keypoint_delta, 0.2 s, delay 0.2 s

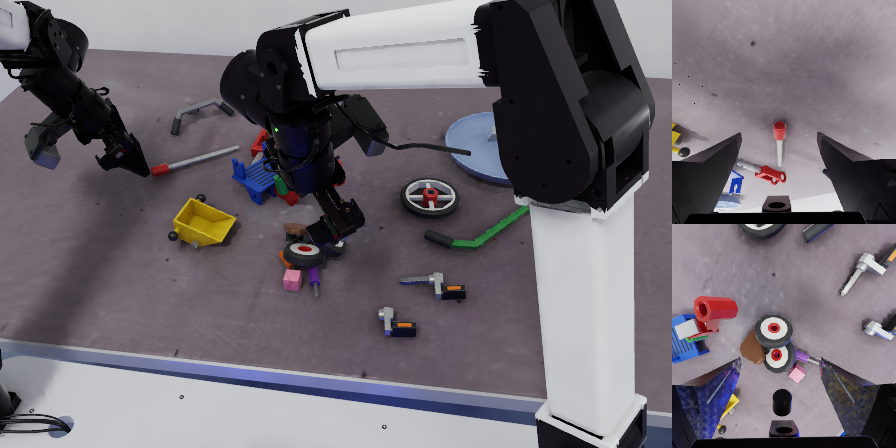R -28 456 532, 7 96 28, 44 22 -87, 80. L -315 504 732, 38 90 23, -53 1 85, 80. Camera 550, -1 66 75, 100 1 0

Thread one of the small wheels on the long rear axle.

R481519511544493513533491497 L502498500502497507506497499
